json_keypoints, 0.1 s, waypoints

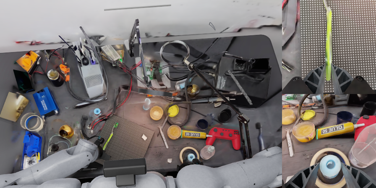R 159 -282 73, 71 -15 -69, -20 -98 0, 35. L 225 145 37, 20 -13 -97, -50 -87 1, 9. Camera -28 -36 1335, 39 -3 -92, -8 -100 0
{"right": {"points": [74.4, -264.4, 156.2, 164.8, -255.1, 73.1, 153.7, -309.4, 73.3]}, "left": {"points": [200.8, 160.2, 153.2, 217.4, 132.3, 36.8, 231.8, 157.5, 36.4]}}

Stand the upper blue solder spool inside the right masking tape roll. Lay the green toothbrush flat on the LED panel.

{"right": {"points": [70.4, -265.8, 156.2, 157.2, -274.1, 73.1, 153.1, -293.7, 73.2]}, "left": {"points": [200.6, 159.7, 150.6, 219.3, 135.6, 34.1, 229.2, 153.0, 33.8]}}
